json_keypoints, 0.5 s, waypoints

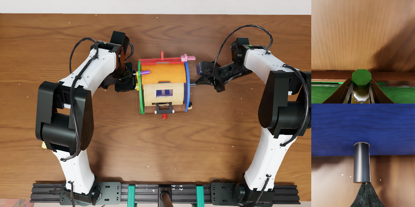R 404 -132 37, -3 74 -67, 100 4 0, 0. L 386 129 44, 1 -23 -97, 100 7 -1, 16. Camera 63 34 786, 32 0 -95, 1 -100 0
{"right": {"points": [407.0, -221.0, 117.5, 393.6, -132.1, 37.4, 413.6, -131.2, 37.5]}, "left": {"points": [384.4, 156.8, 160.8, 404.1, 130.1, 44.0, 367.8, 127.3, 44.2]}}

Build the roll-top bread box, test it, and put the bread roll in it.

{"right": {"points": [407.0, -224.6, 116.8, 393.7, -135.1, 37.3, 413.7, -134.3, 37.4]}, "left": {"points": [385.0, 159.2, 160.8, 410.7, 133.2, 44.0, 362.2, 129.5, 44.3]}}
